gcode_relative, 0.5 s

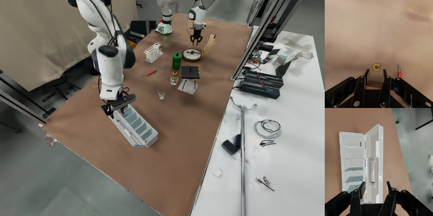R 443 -921 257, -6 -24 -97, -27 -93 25, 57. L 469 313 54, 0 0 -100, 96 29 0, 38. Camera 852 -1125 857, -29 49 -82, 88 48 -2

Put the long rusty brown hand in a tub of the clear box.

T1 G91 G1 X5.6 Y119.7 Z22.1 A0.6 B-3.4 C3.0 S45.6
T2 G91 G1 X-10.9 Y18.1 Z34.5 A0.9 B-0.4 C-30.0 S37.9
